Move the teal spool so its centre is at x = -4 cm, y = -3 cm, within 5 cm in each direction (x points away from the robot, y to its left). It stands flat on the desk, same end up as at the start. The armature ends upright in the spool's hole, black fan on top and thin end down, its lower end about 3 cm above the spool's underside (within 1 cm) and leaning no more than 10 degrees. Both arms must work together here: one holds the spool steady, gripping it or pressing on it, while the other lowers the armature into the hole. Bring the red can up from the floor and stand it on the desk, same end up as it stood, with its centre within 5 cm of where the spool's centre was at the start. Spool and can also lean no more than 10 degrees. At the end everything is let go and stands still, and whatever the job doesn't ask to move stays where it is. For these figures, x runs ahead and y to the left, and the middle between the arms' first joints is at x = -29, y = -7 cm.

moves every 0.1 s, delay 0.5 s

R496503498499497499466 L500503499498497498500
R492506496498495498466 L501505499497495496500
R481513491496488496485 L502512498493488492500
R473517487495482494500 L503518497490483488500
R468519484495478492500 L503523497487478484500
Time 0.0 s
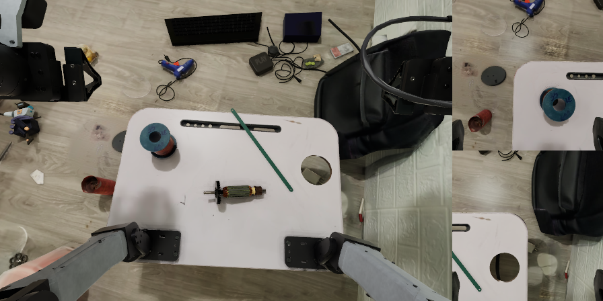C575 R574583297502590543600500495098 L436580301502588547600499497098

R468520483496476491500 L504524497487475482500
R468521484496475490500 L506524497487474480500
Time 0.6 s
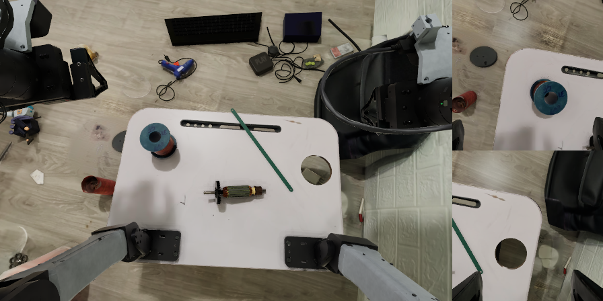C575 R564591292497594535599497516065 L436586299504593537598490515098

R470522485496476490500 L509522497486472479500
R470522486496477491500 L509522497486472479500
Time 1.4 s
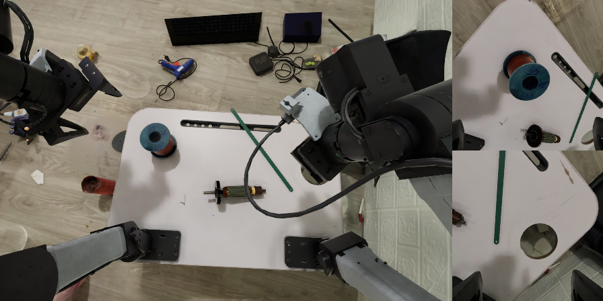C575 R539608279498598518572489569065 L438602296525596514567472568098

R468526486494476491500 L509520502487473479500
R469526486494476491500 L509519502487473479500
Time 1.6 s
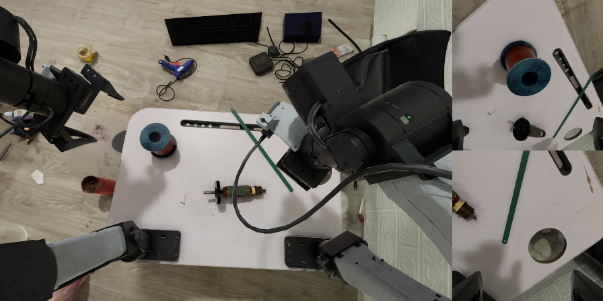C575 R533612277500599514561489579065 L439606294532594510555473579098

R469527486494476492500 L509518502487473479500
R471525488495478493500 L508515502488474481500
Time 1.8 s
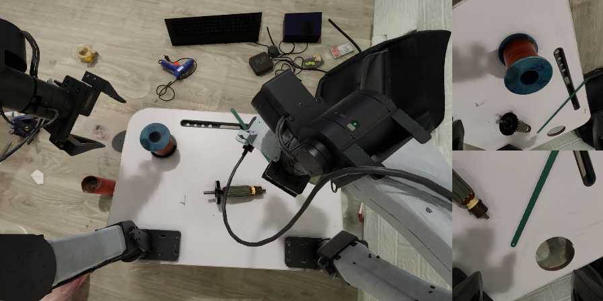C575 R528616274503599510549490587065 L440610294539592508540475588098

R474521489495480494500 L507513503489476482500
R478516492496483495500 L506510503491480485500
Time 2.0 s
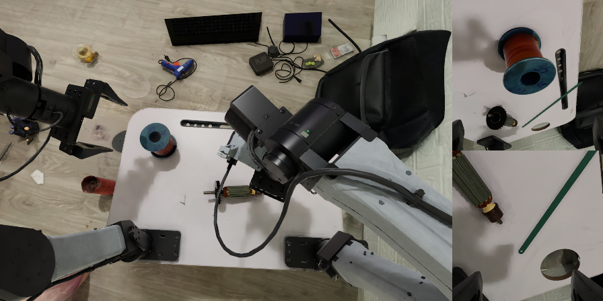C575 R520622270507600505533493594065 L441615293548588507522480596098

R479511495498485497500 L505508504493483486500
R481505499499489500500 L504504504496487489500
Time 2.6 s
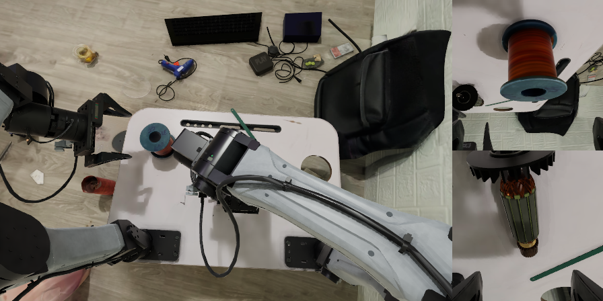C575 R510634263519598498503501600065 L443624292563577510488497599098

R491496504502499502500 L501499504501497497500
R492496503502499502500 L500499504501498497500
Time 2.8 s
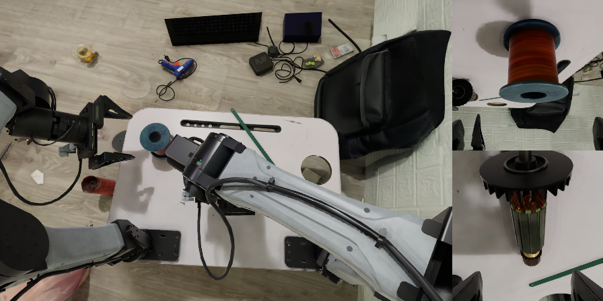C575 R508636262521598498497503600065 L443625291565575511483500598098

R492497503502499502500 L500499504501498497500
R492497504502499502500 L500499504501498497500
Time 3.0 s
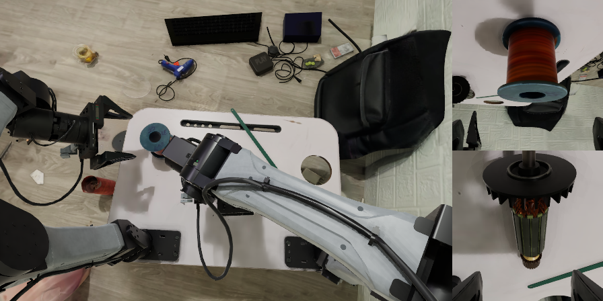C575 R507636262521598498496503600065 L444625292566574512480502598098

R492496504501499502500 L500498504502498497500
R493496504 L500498504502498497500
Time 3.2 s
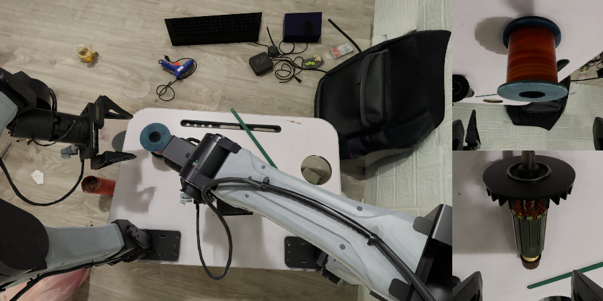C575 R507636262521598498495503600065 L444625292566574512480502598098

R492496504 L500498504502498498500
R493497504502499502500 L500498504502498498500
R493497504502499502500 L500498504502498498500
R493497503 L500498504502498497500
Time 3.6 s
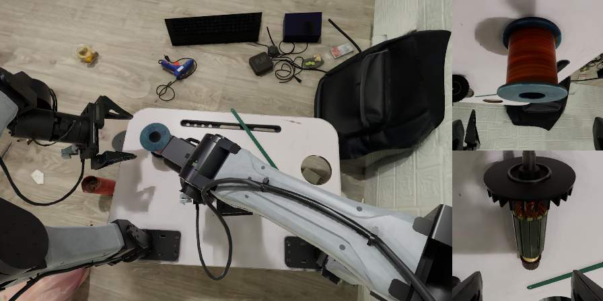C575 R507636262521598498495503600065 L444625292566574512480502598098

R493497503 L501498504502498497500
R493497503 L501498504502498497500
R493497503 L500498504502498498500
R493497503 L501498503501498498500
R494497503 L501498503501498497500
R497498503 L500498503501498498500
R499499502 L500498504502498498500
L500498504502498498500
L500498504502498498500
L500498503502498498500
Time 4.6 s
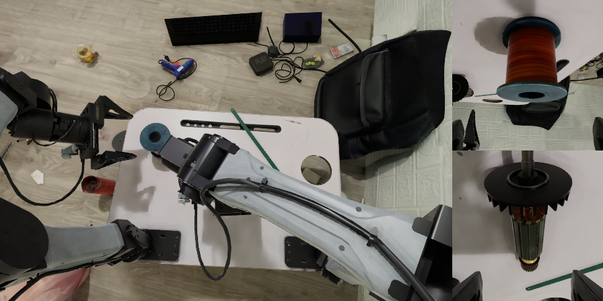C575 R506636262520598499494502600065 L444625292566574512480502598098

L501498503502498498500
L501498503501498498500
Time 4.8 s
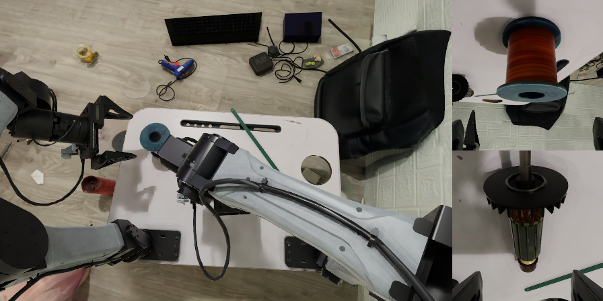C575 R505635263519598500494501600065 L444626292566574512479503598098

L500498504502498498500
L500498504502498498500
R500509500 L500498504502498498500
R501518500 L500497504502498498500
R506530498 L500498504502498498500
R514540494497500496500 L501498503501498498500
R515538493497500496500 L500498503
R516533493497500496500 L500498502
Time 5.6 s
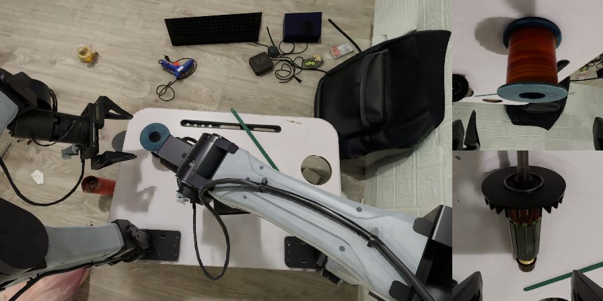C575 R505635263519598500494501600065 L444626292566574512479503598098

R514523494497500496500 L500498502
R513517494497500496500 L500498502
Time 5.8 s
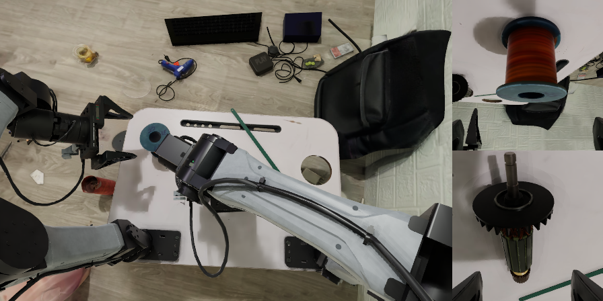C575 R502638264515599502494499600065 L444626292566574512479502598098

R511511495497500497460 L500498503
R511508495498501497460 L500498503
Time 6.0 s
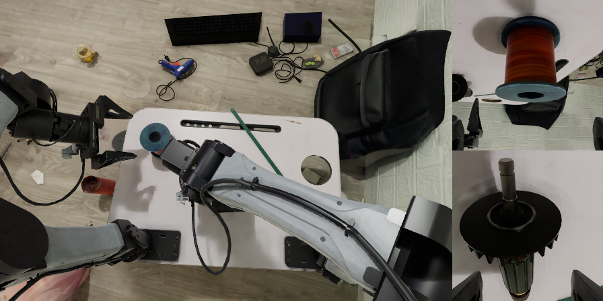C575 R503644264515599502494499600065 L444626292567574513479502598098

R511507495498501497460 L501498502
R511506496498501497471 L500498502
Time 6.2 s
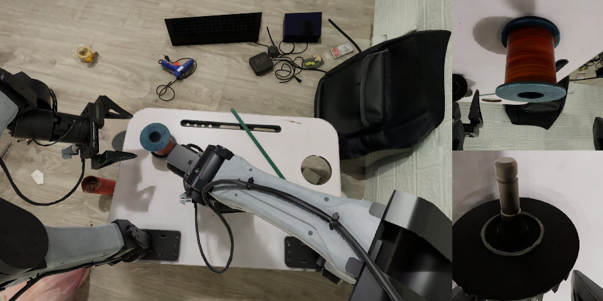C575 R503648264516599502493499600065 L444626292567574513479502598098

R511506496498501497471 L500499502
R511506496498501497471 L500499502
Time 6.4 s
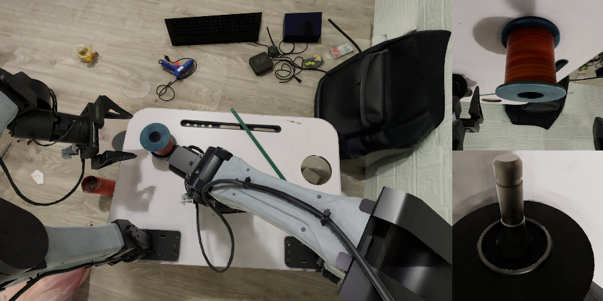C575 R504650263516599502492499600042 L444625292567573513479502598098

R511506496498501497490 L500499502
R511506496498501497490 L500499502
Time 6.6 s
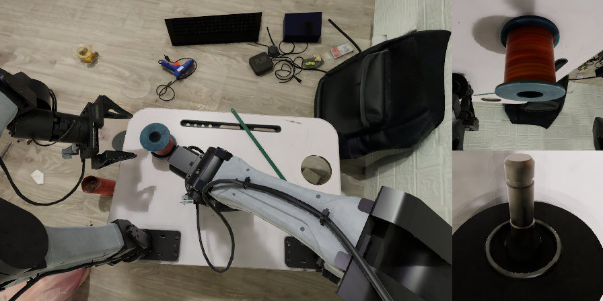C575 R504650263516599501492500600029 L444625292567573513479502598098

R511506496498501497490 L508505504501499496500
R511506496498501497490 L516512505502499494500
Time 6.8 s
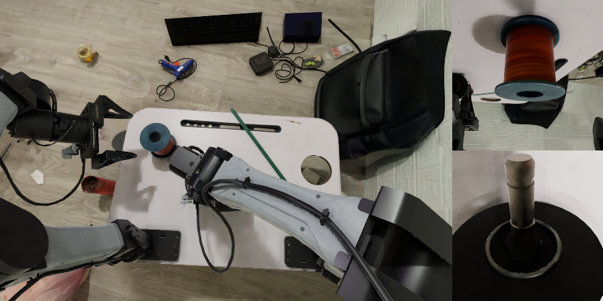C575 R504650263516599501492500600029 L444625292567573513478502598098

R510491496498502501490 L525519505501500492500
R510476496497503505490 L531521505500501490500
R506472497498503507490 L528515504499501491500
R497460502499503515490 L524512502498500492500
R491454506498504521490 L522510503499500493500
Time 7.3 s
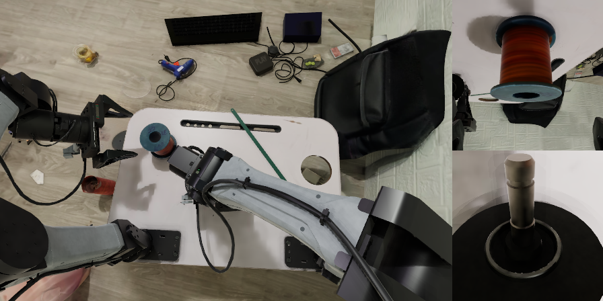C575 R504650263516599501492500600029 L444627293567572516477500597098

R490456507498504520490 L519509502498500493500
R484455511499504523490 L516507500497500494500
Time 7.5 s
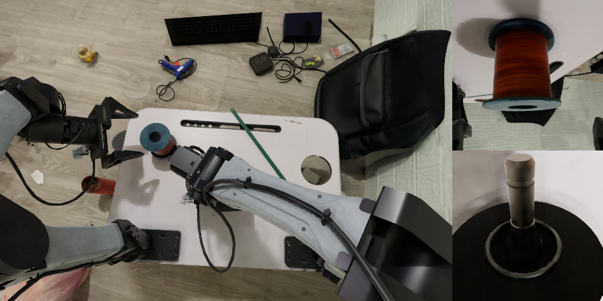C575 R506650263518598500494501600029 L448632295570569518477498597098

R481455513498504527490 L513505500498500495500
R481454516498504530490 L511503500499501497460
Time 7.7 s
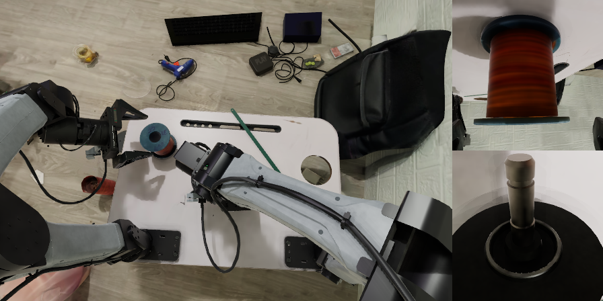C575 R507646263515599499495502600029 L451634295572567517477499597098

R480453517498504531490 L509501499499501498460
R478454517499503532490 L507500500499501498460
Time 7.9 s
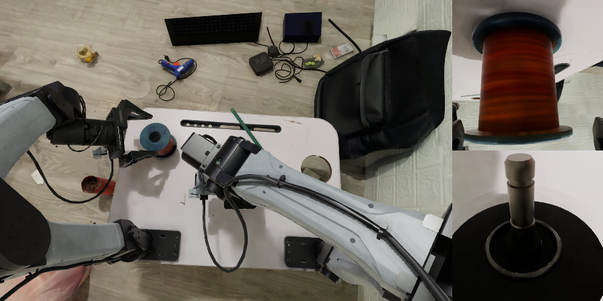C575 R508642264508600497498503600029 L453636296573565518477499597098

R475455518499503534490 L506500500499501499460
R475454518499503534490 L506500500500501499460
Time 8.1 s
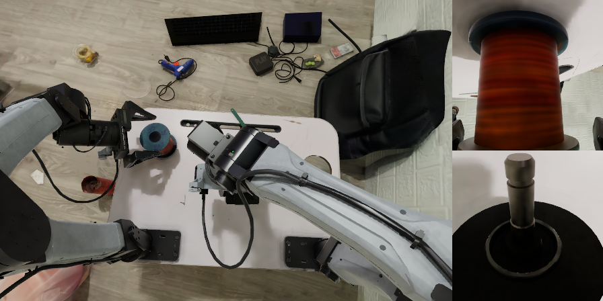C575 R507637266500600496501504600029 L455637296575564518476500597098

R475453517499502535490 L506500500500501499460
R475450517500502535490 L507490499
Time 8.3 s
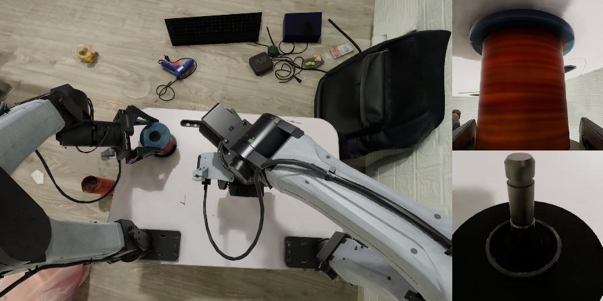C575 R507633269489599494505506600029 L456637296575563518476501597075

R476448517500502536490 L508481498500503499490
R477448514500502535490 L522477497500507499490
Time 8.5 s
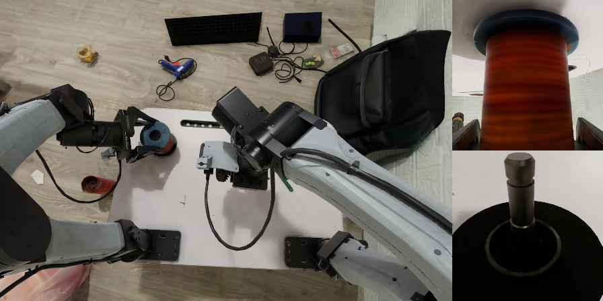C575 R506630273477597494508508599029 L456637296576563518476501597073

R478448513500501534490 L535475498502511499490
R480453506499500528490 L534475503505510499490
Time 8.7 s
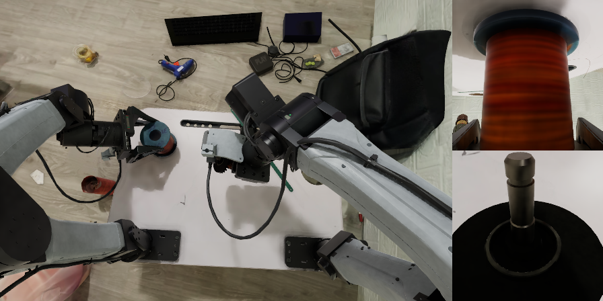C575 R504627276464593493511511599029 L456637296576563518476501597073

R482455504498500527490 L537475504506510497490
R483455506498501528490 L541476504507510496490
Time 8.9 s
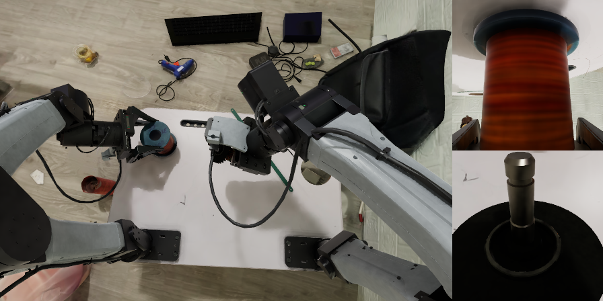C575 R502624280452588494513514598029 L456637296576563518476502597073

R485457506498501527490 L541476505507510496490
R487460502495501526490 L544476503506510495490
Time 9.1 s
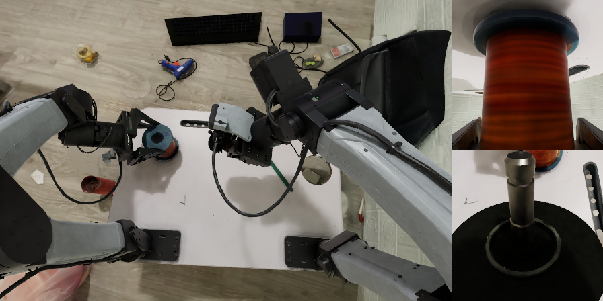C575 R500619285438579497515515598029 L460637293576565510482506598073

R487461501494501526490 L546477502505511494490
R488462500494500525490 L544476503505510493490
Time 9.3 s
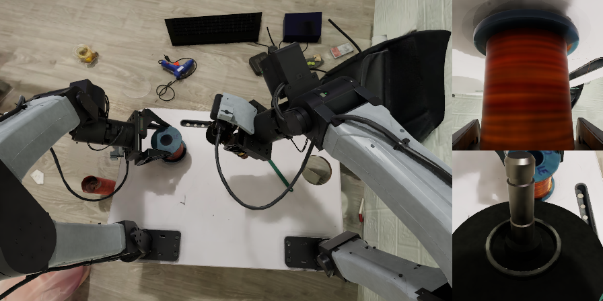C575 R499617287433574497514517598029 L464637292576565506487507599073

R490467497494499523490 L544476503505510493490
R491472495494498520490 L544477505505510493490
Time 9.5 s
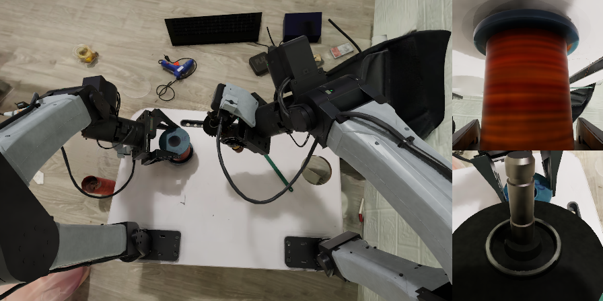C575 R497613290426567500515516598029 L470637292575566501494506600073

R493475494494498518490 L543477505504510493490
R495477492495497515490 L534479506503507493490
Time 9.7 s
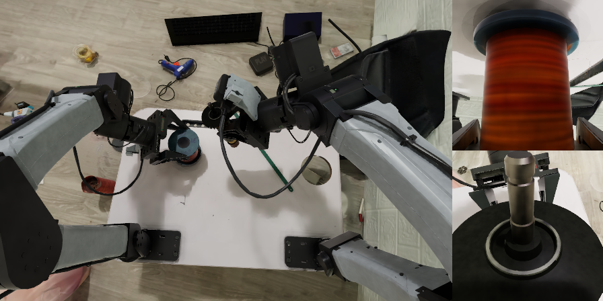C575 R496611293420560502516518597029 L476637291574567496500507600073

R496482490495497512490 L527484506503505493490
R497485490496496510490 L524488508503504492490
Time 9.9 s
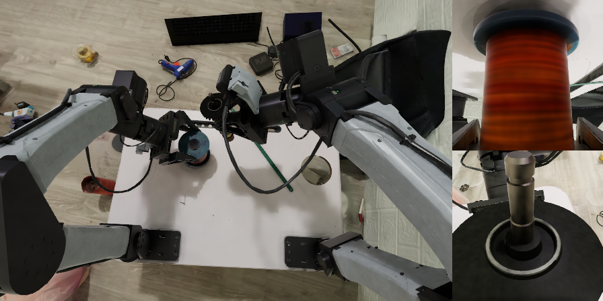C575 R494608295415552504517519597029 L482637289574567491506506600073

R497485491497496509490 L523489507503504492490
R497485491499496508490 L519492505502504493490
